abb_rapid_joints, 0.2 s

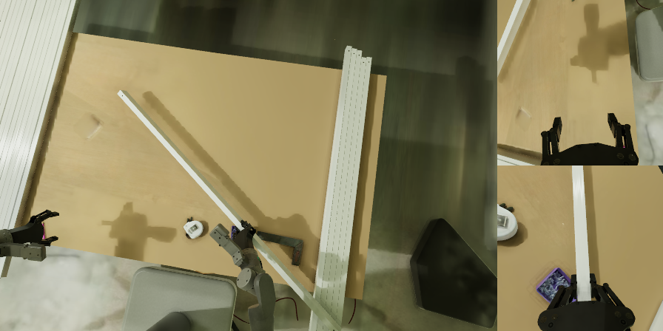R joints -7 40 -11 -112 -14 39 36, 443 -219 86, 62 27 -73, 72 -55 41, 18. L joints -23 109 53 -118 -28 -11 -32, 334 328 184, 39 -47 -80, -91 -3 -42, 71. Camera 360 -260 1466, 20 4 -98, 18 -98 0
T_ROB_R: MoveAbsJ [-6.8,39.7,-11.4,-111.9,-13.9,38.8,36.5], vmax, fine, tool0;
T_ROB_R: g_MoveTo 17.8;
T_ROB_L: MoveAbsJ [-23.0,109.0,52.6,-117.5,-27.6,-11.3,-31.5], vmax, fine, tool0;
T_ROB_L: g_MoveTo 71.3;

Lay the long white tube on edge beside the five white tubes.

T_ROB_R: MoveAbsJ [-8.4,40.1,-8.0,-111.2,-12.2,39.2,36.2], vmax, fine, tool0;
T_ROB_R: g_MoveTo 0.0;
T_ROB_L: MoveAbsJ [-23.1,108.8,52.8,-117.5,-27.5,-11.2,-31.7], vmax, fine, tool0;
T_ROB_L: g_MoveTo 72.2;
